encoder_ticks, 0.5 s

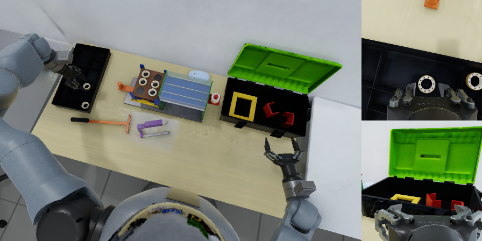R joints -93 76 59 117 18 -12 -35, 419 -331 117, 93 27 -26, 28 -96 0, 103. L joints 136 34 -52 -47 -53 -17 59, 471 593 22, 5 -17 -98, -97 -25 0, 47. Camera 124 8 948, 30 8 -95, 25 -97 0
987,2914,2717,3376,2257,1913,1653,103,3600,2432,1458,1512,1450,1857,2720,47

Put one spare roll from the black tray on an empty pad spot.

987,2914,2717,3376,2257,1913,1653,103,3611,2435,1455,1515,1447,1856,2714,47
